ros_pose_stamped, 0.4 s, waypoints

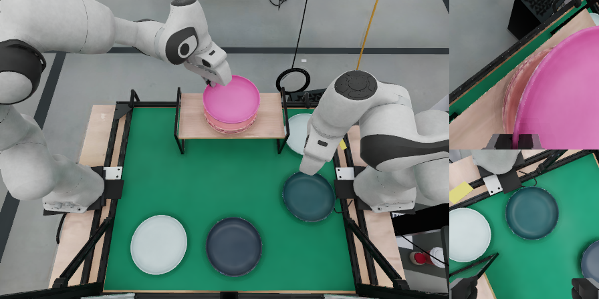R 34 -229 329, 0 -1 -100, -91 41 0, 75. L 318 65 257, -19 -21 -96, -63 -73 28, 5. Camera -269 16 1007, 40 0 -92, 0 -100 0
right_pose: {position: {x: 0.0343, y: -0.2291, z: 0.3295}, orientation: {x: 0.545, y: -0.838, z: 0.002, w: 0.003}}
right_gripper: {position: 0.0753}
left_pose: {position: {x: 0.3178, y: 0.0654, z: 0.2570}, orientation: {x: 0.928, y: -0.345, z: -0.053, w: 0.130}}
left_gripper: {position: 0.0047}

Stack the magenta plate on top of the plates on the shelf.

right_pose: {position: {x: 0.0346, y: -0.2253, z: 0.3288}, orientation: {x: 0.543, y: -0.840, z: 0.001, w: 0.000}}
right_gripper: {position: 0.0780}
left_pose: {position: {x: 0.3173, y: 0.0670, z: 0.2585}, orientation: {x: 0.927, y: -0.347, z: -0.053, w: 0.131}}
left_gripper: {position: 0.0000}
